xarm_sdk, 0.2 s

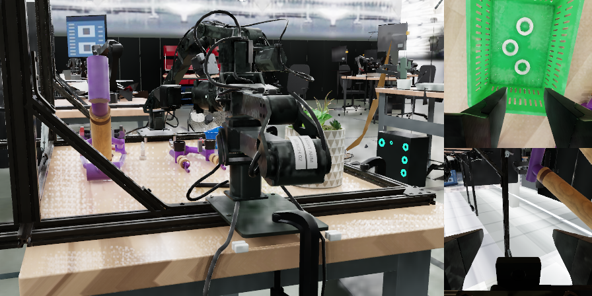R -79 -240 211, -49 87 2, -87 -49 -1, 80. L 202 15 102, 4 -8 -100, -90 -45 0, 31. Camera -283 -1223 269, 30 94 -17, 95 -30 0
right.set_servo_cartesian([-79.5, -240.4, 210.8, -35.0, 88.6, 84.5])
right.set_gripper_position(850)
left.set_servo_cartesian([201.9, 15.4, 102.0, 180.0, -5.2, -63.5])
left.set_gripper_position(332)

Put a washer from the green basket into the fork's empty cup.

left.set_servo_cartesian([211.9, 12.3, 90.5, 180.2, -4.0, -67.0])
left.set_gripper_position(318)
